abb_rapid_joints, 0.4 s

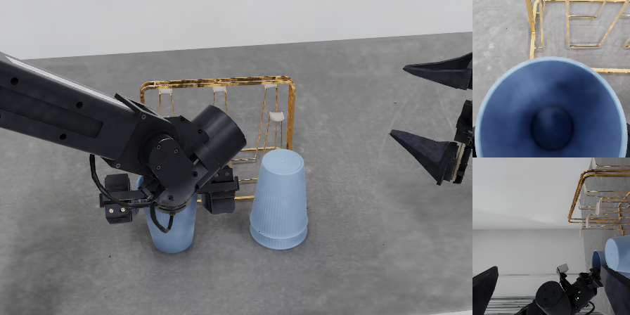R joints -21 27 12 19 -72 93, 209 -203 234, 62 78 -1, -1 0 -100, 87. L joints -57 87 48 -26 -35 -51, 254 86 73, 64 3 -76, 2 -100 -2, 86. Camera -340 74 598, 79 -11 -61, -13 -99 0
T_ROB_R: MoveAbsJ [-21.0,27.2,11.7,19.0,-71.7,92.8], vmax, fine, tool0;
T_ROB_R: g_MoveTo 86.7;
T_ROB_L: MoveAbsJ [-57.4,86.8,47.5,-26.5,-34.9,-50.6], vmax, fine, tool0;
T_ROB_L: g_MoveTo 85.5;

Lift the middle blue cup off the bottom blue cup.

T_ROB_R: g_MoveTo 87.8;
T_ROB_L: MoveAbsJ [-64.2,80.9,52.3,-41.6,-37.2,-58.3], vmax, fine, tool0;
T_ROB_L: g_MoveTo 87.8;
